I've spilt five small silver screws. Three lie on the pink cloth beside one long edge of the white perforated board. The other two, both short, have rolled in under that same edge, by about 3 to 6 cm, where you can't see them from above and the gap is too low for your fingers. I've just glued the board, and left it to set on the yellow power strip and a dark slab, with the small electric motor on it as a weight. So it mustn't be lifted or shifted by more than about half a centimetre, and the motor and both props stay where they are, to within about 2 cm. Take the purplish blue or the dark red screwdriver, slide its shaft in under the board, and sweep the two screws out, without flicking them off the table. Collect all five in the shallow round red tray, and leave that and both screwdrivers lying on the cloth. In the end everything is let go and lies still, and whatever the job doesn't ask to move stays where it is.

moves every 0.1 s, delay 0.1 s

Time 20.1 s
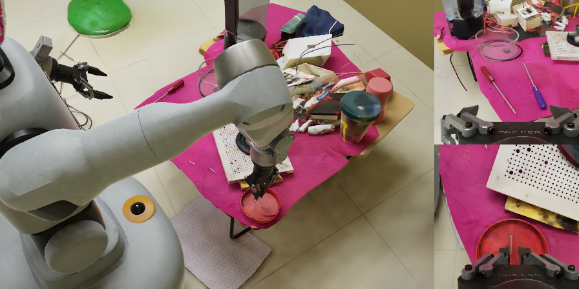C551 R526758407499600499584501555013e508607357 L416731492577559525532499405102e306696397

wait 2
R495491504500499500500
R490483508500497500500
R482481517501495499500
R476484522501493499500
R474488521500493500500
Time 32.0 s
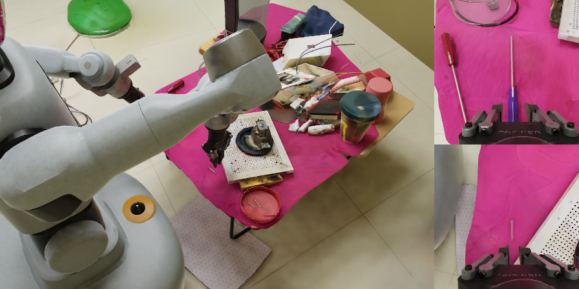C551 R496754433500600499567501574014e506613371 L450756485544587523549498413033e327689483

R496507503e495499511
R500506501499500500500 Le505486513
R501506502 Le506482517
R499507501
R498507500
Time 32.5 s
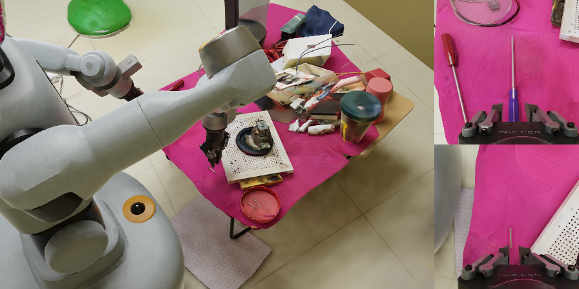C551 R495757435500600499568501574014e505615374 L450756485544587523549498413033e329684488

R498506500 Le505488511
R499504500 Le505488511
R499502499
hold
hold
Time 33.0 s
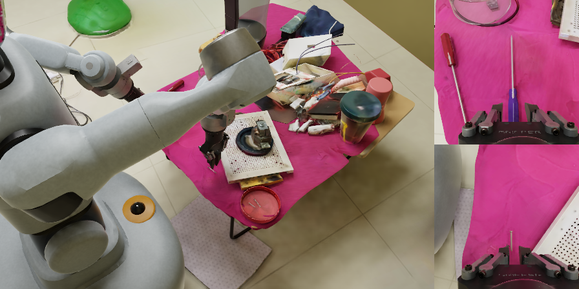C551 R495758435499600499568501574014e505616375 L450756485544587523549498413033e330681490

hold
R499503500 L501502501500499500494
R498505501 L502503502500499500494
R497506501 L503504501e507495507
R498506501 L504504501e508492509
R498506501 L503504502
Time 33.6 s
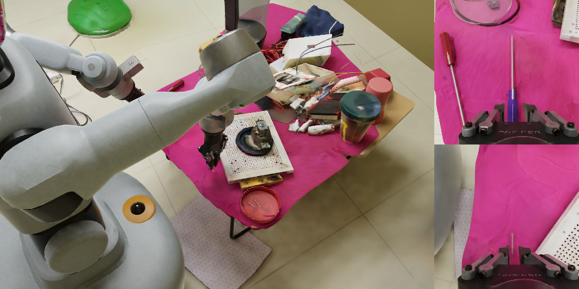C551 R494761435499600498567502574014e505617376 L451758486544587523550498413027e332680491

R499506501 L502505502
R499505500 L503505502
R499505500 L504505501e507496506
R499505501 L504505501e508494507
R499503500 L501503502
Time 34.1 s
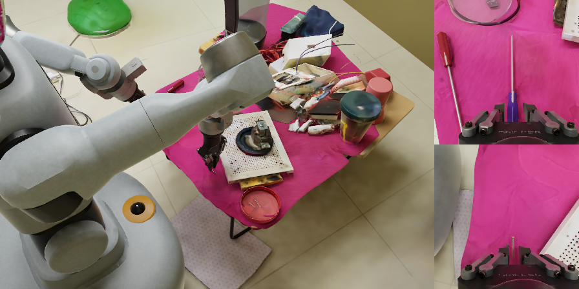C551 R493763436499600499567502574014e505619377 L453760486544587523550498413027e334679493

L501504502
L502504502
L503505502
L503503500e506495506
L501503500e506493507
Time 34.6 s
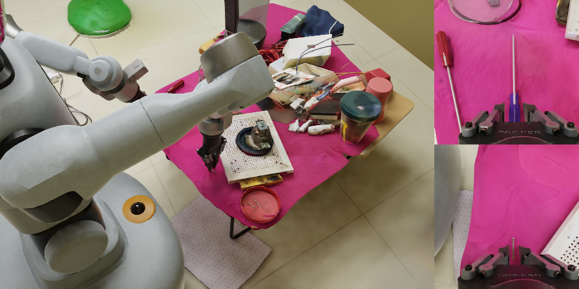C551 R493763436499600498567501574014e505619377 L453762487544587523550498413027e335679494

L500504501
L500505500
L500504500
L501504499
L500504499
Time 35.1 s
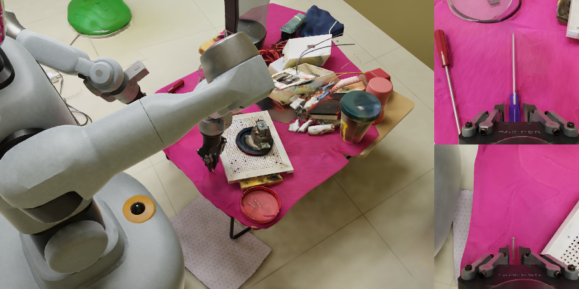C551 R493763436500600498568501574014e505619377 L454764488544587523550498413027e337677495

L500505498e504496504
Re497497503 L499506498e505495504
L500500500500500500500
R500500500 L500500500
hold
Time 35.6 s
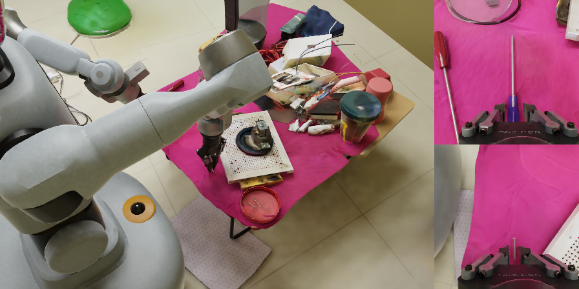C551 R493763435500600498568502574014e504619378 L455764487545586523550498413027e338676496

hold
R500502500 L500499500
R500505500 L500497500
R500504500500500500486 L500497499500501500474
R500504500500500501486 L500498499500501500474
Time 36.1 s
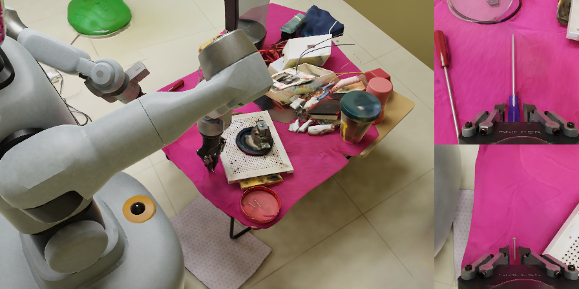C551 R493764436500600499568501574007e504619378 L454764487544587523550498414017e338676496

R498504498499500501494 L501498500500500500484
R498503498 L501498500500500499486
R498503498 L501498500501500499486
R498503498 L501499500501500500486
R498496498 L501493498
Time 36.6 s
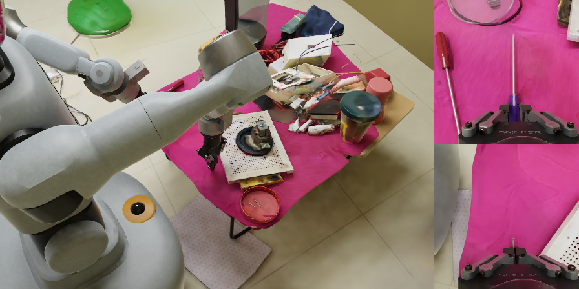C551 R493764436500600498568501574002e504618378 L454763488544586524550498414016e338675497

R498490498 L500486497
R503476496 L502471499
R509465495 L502462500
R508474499 L504473500
R504489502e502495491 L504489500
